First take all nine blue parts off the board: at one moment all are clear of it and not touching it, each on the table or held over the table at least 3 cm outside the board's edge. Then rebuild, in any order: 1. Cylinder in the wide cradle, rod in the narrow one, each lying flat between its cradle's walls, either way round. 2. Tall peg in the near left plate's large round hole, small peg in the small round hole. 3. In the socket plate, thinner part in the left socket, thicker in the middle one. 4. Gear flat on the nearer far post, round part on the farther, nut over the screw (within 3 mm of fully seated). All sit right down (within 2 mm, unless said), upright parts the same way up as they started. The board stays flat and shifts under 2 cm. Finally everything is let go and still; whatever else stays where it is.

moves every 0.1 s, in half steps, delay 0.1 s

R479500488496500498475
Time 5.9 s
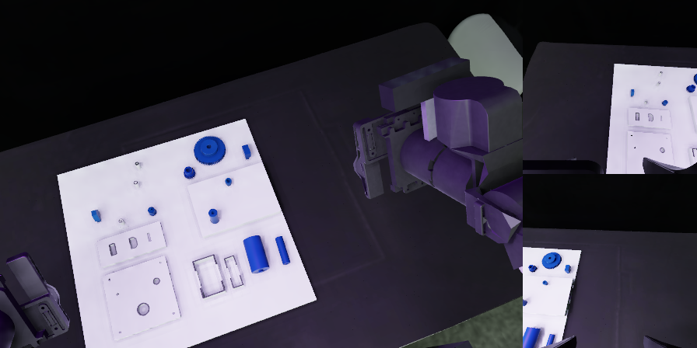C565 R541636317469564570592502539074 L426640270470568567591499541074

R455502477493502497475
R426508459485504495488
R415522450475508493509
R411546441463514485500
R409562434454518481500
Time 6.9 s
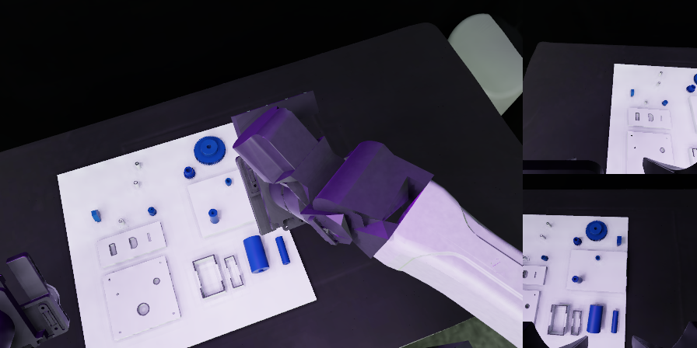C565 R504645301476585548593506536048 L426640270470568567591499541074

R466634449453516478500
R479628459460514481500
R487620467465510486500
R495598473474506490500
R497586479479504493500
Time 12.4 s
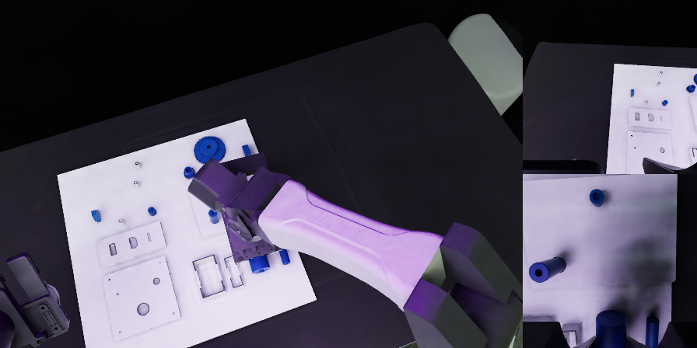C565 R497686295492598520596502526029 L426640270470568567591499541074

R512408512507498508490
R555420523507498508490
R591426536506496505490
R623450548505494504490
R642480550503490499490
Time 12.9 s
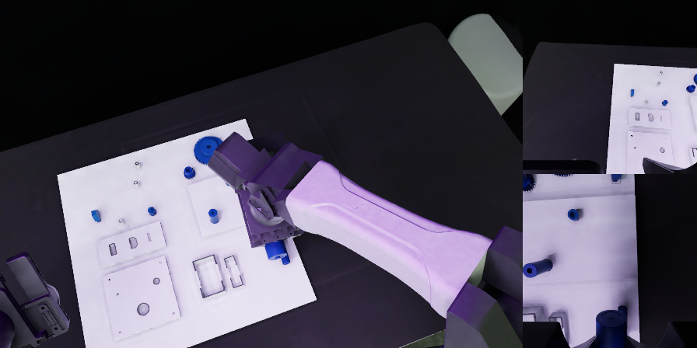C565 R506676301492597522597502525029 L426640270470568567591499541074

R626508541501486498490
R600518536502482501490
R561522530506482505490
R533520529511484510490
R507516523513486510490
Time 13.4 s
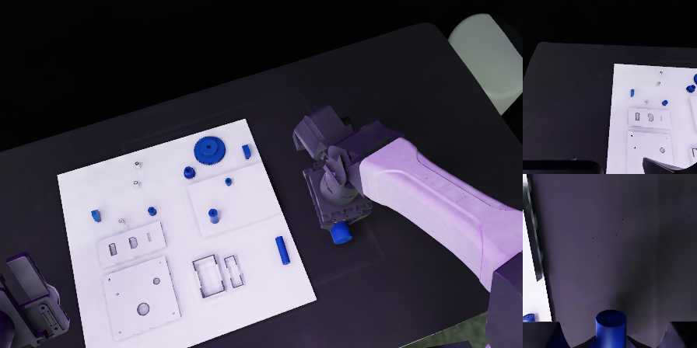C565 R533683307498599516597498526029 L426640270470568567591499541074

R493512521515490511490
R486508520515494511490
R487506518513496510490
R488502516511498510490
R488504516509498509490
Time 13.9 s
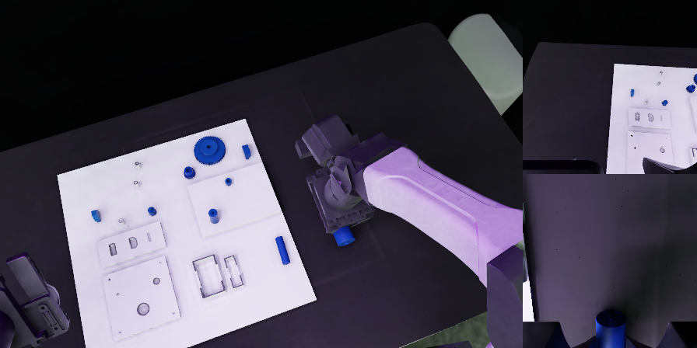C565 R534688308495598517595499531029 L426640270470568567591499541074

R488502516509500509490
R489502515508500506490
R489502515508500506490
R489502515508500506490
R489502515508500506490
R490502513508500506490
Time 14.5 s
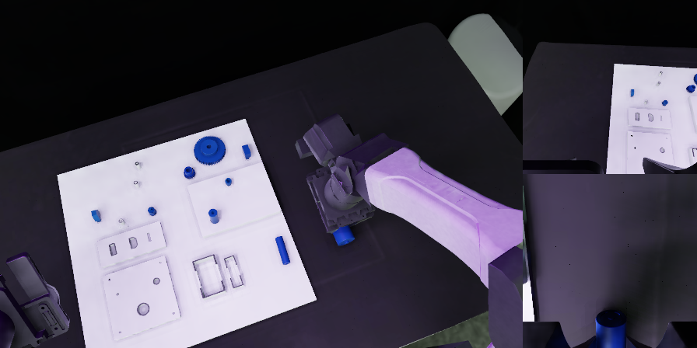C565 R534688308494598518595500531029 L426640270470568567591499541074

R490502513506500505490
R490502511506500505490
R490502511506500505490
R491502509505500504490
R492500507
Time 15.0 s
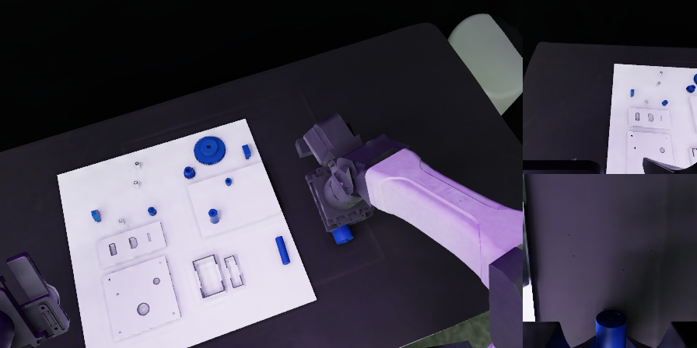C565 R534688309493598519595500531029 L426640270470568567591499541074

R492500507
R492500507
R492500507
R492500507
R492500507
R492500507
R492500507
R492500507
R492500507
R492500507505500504521
R492500507505500504521
R492500507505500504520
R495496502
R500494496
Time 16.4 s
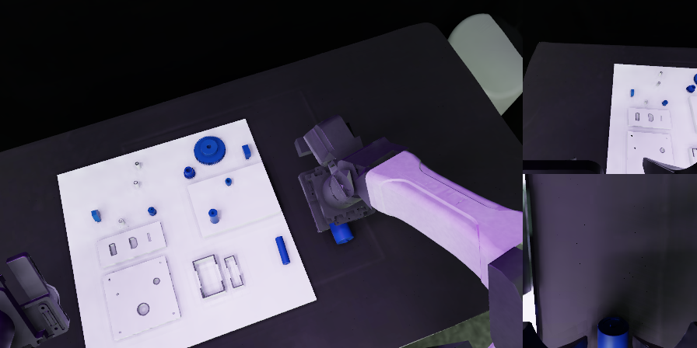C565 R533689310491597522595502531049 L426640270470568567591499541074

R503494493
R503494493
R503494493
R503468495
R501440498
R496426500
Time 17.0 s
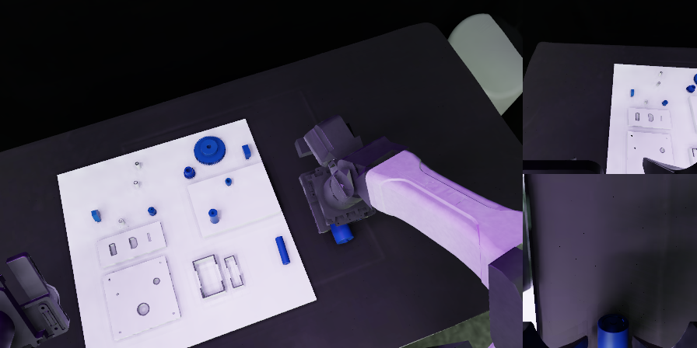C565 R533688309492598520595501531049 L426640270470568567591499541074

R492424498
R476434480
R461446464500504500500
R426460441
R403470429500508500500
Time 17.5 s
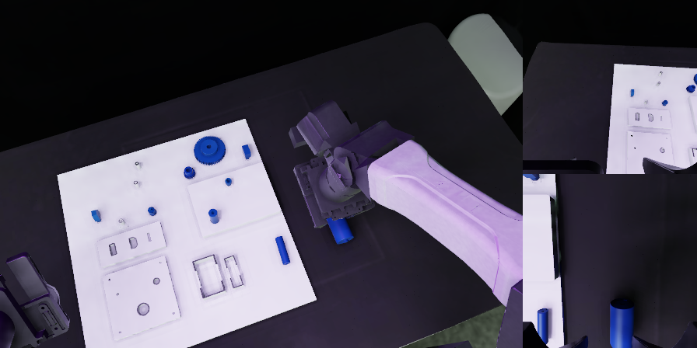C565 R528678307491598520595502532049 L426640270470568567591499541074

R404484431502512501492
R416498443502516501492
R446516468503518499500
R466530487503516497500
R484536501503512497500
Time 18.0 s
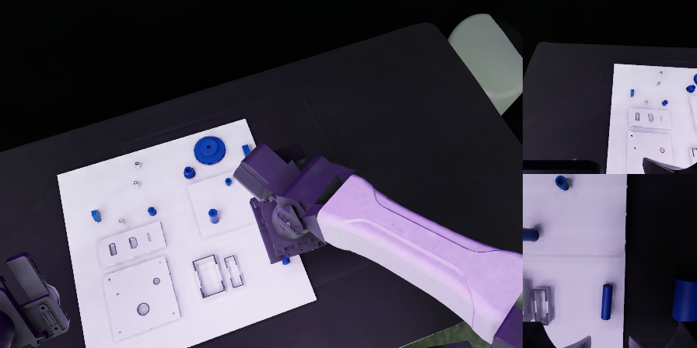C565 R511677293490598518595504531041 L426640270470568567591499541074

R490536507505508498500
R497530507505506498500
R497522505
R497516505
R496514505
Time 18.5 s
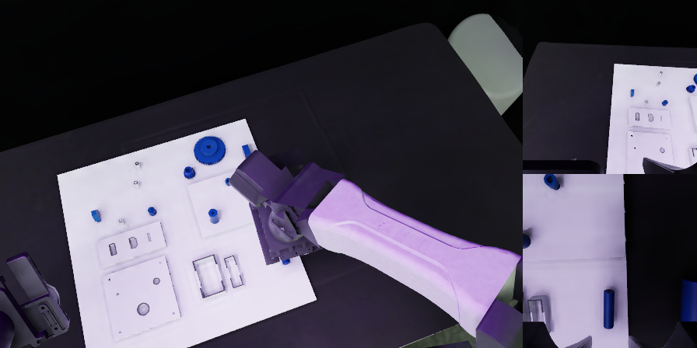C565 R510680293491598520596503527040 L426640270470568567591499541074

R499514502
R499514502
R502512501
R502508501
R499502502
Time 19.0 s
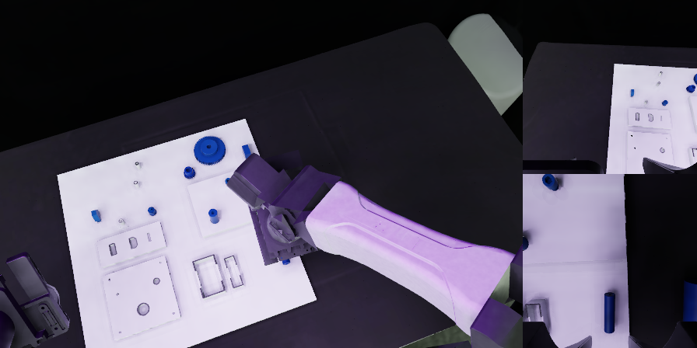C565 R510682294492597521596502526040 L426640270470568567591499541074

hold
hold
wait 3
R494498517
R492500532499502502500
R490498535
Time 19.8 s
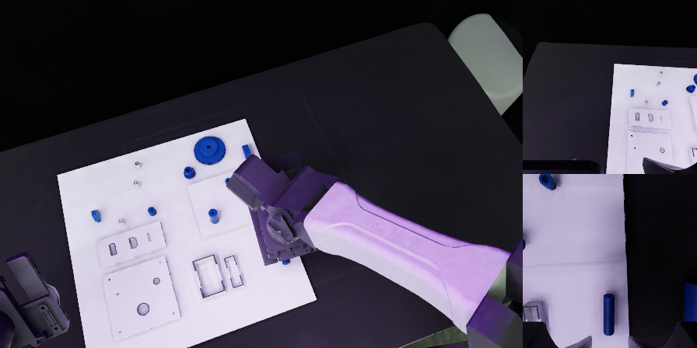C565 R509683294493598521597501526040 L426640270470568567591499541074

R495496526
R499494517
R499494511
R498496510
R498504510
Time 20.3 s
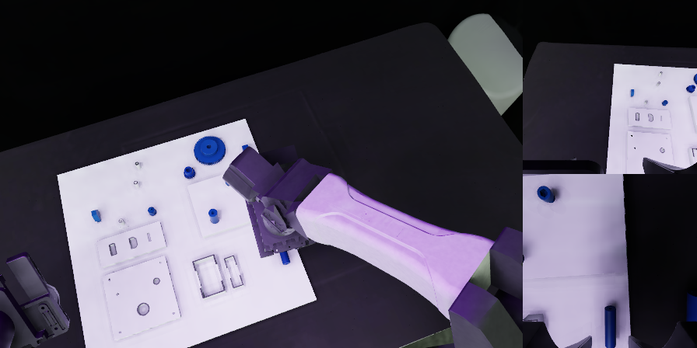C565 R508684297494598521597501525040 L426640270470568567591499541074

R498510510
R498514510
R501518507
R505520504
R508524502
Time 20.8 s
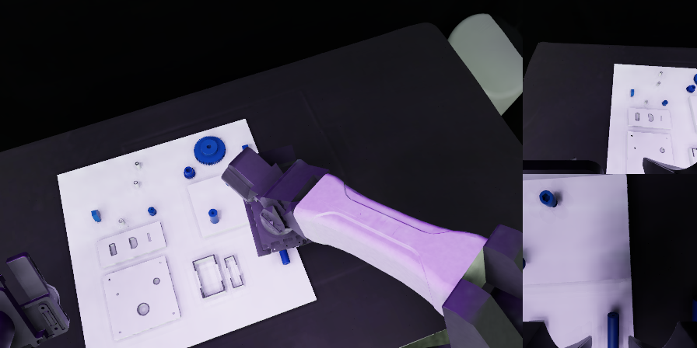C565 R507685298492597522597502525040 L426640270470568567591499541074

R505522503
R505516503
R505508503
R506504501
R508504502
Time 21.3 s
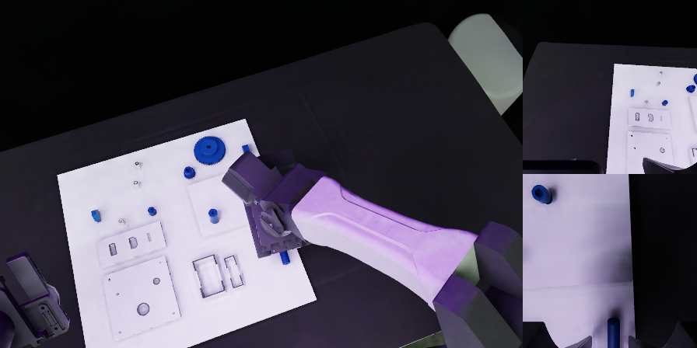C565 R507688298492597522597502525040 L426640270470568567591499541074

R509504500
R507504499
hold
hold
hold
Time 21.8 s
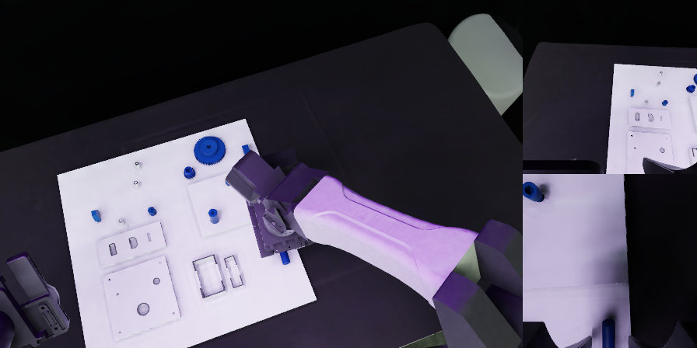C565 R509689298493597521597501525040 L426640270470568567591499541074

hold
hold
R500498500500500500460
R500498500500500500460
R500498500500500500475
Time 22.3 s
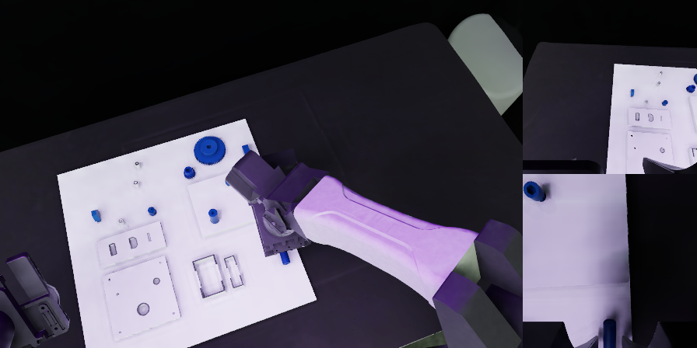C565 R508689298492597521597502526018 L426640270470568567591499541074

R500498500500500500490
R500498500500500500490
R502498501500500500490
R499464502
R499430502503500503490
R507406499506500505490
R515392496511500510490
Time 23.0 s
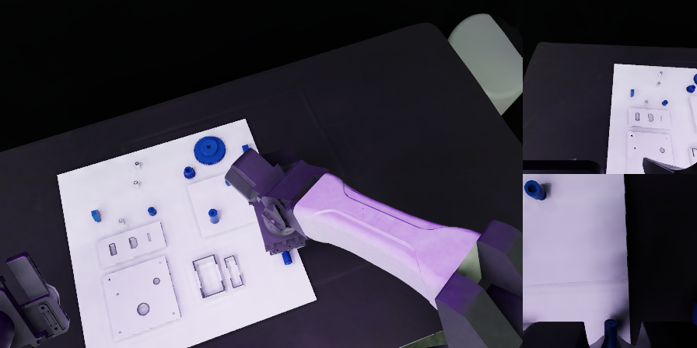C565 R509686298493598520597501526011 L426640270470568567591499541074

R556406475509498509490
R590428458505496504490
R623472438499494497490
R637506427495492491490
R619538434493490490490
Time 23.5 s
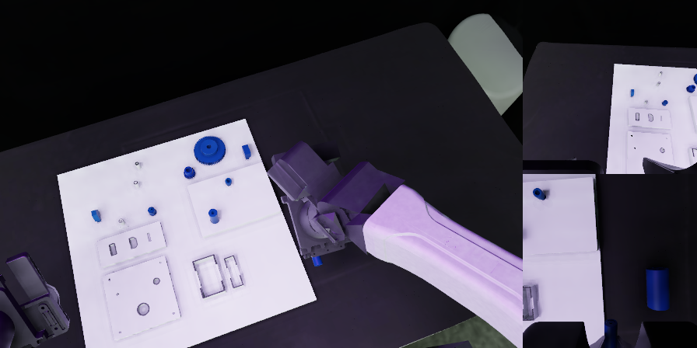C565 R523673292489596525596504526011 L426639270470568567591499541074

R595554447493490492490
R555556472496490498490
R529554489503492503490
R504540506508492506490
R491530514512494508490
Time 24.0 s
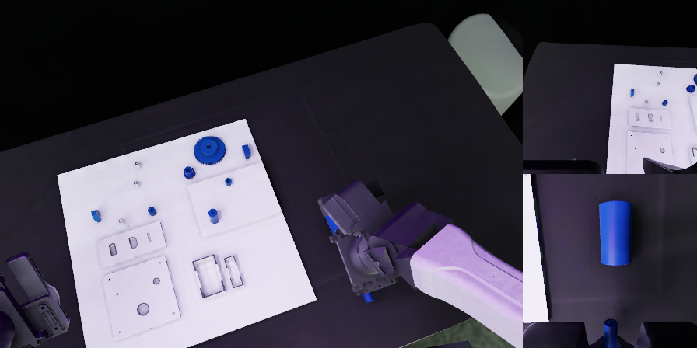C565 R542685281496599516596499529011 L426639270470568567591499541074

R484520519511496510490
R485520517510498507490
R490516513506498505490
R491516509
R495512506
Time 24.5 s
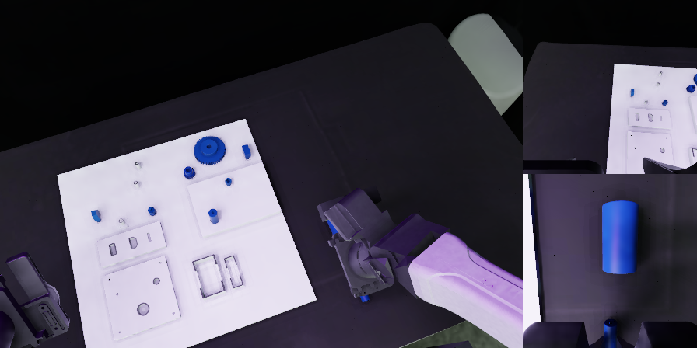C565 R541689282492598520595501531011 L426639270470568567591499541074

R496508505
R497504503
R497504501
R497504501
R498504499
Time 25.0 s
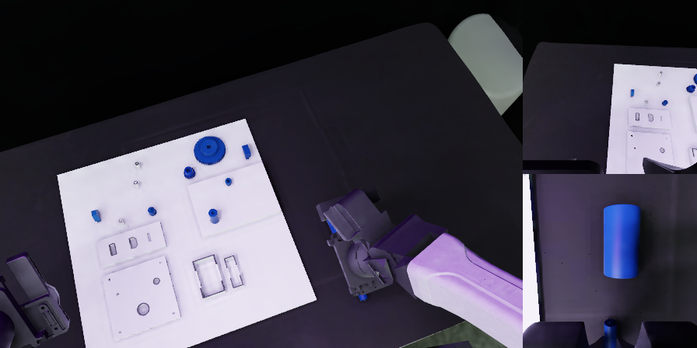C565 R540690283491597521595501531011 L426639270470568567591499541074

hold
hold
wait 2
R500502500500500500520
R500502500500500500520
R500502500500500500519
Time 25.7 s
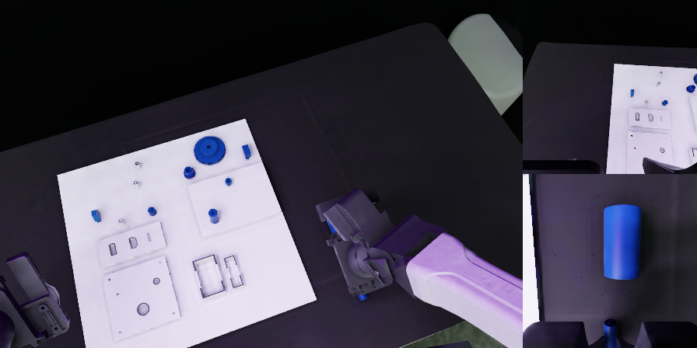C565 R540690283491597521595501531021 L426639270470568567591499541074

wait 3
R499472502
R499448502
R491434514
R481426527505500503500
R455432559509500504500
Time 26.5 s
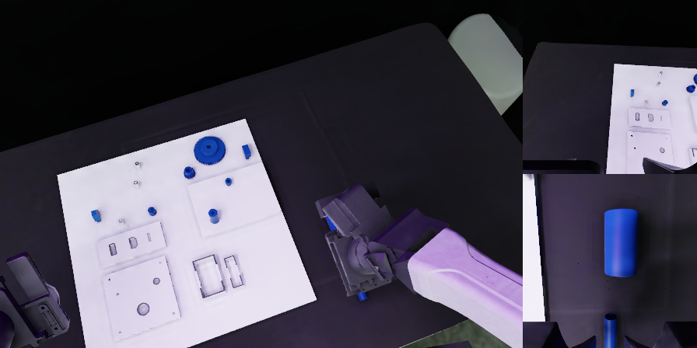C565 R539686284492597521595501531031 L426639270470568567591499541074

R438442581512498503500
R422462607514498504500
R414478614515498505500
R411486620520496505507
R405488628523496506507
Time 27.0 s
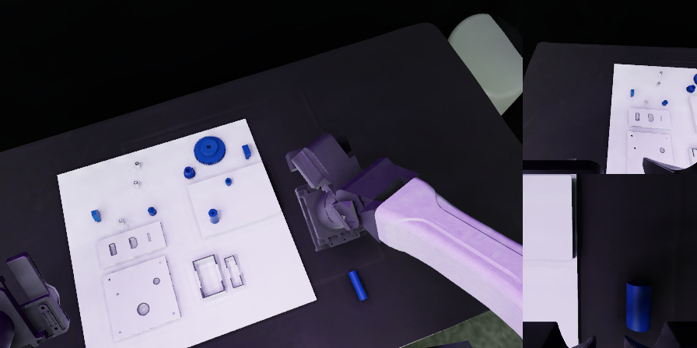C565 R526679302488596527595503532032 L426639270470568567591499541074

R403486634527496508505
R401484637529496509500
R403484634528496506500
R405486630526496505500
R417486612520498505500
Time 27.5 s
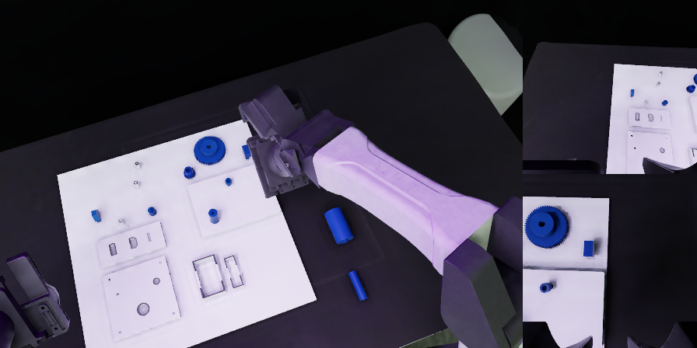C565 R506679327482590539594504535038 L426639270470568567591499541074

R433490592516498503500
R456490566511498501500
R472494546506500496500
R487498523501500494500
R498504510499500493500
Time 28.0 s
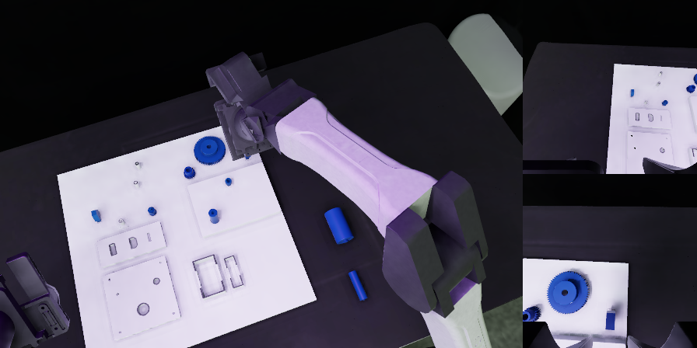C565 R493678344477585547593505537038 L426639270470568567591499541074

R505508498499500493500
R506510496499500493500
R505508498
R505508498
R503508497
R503508497
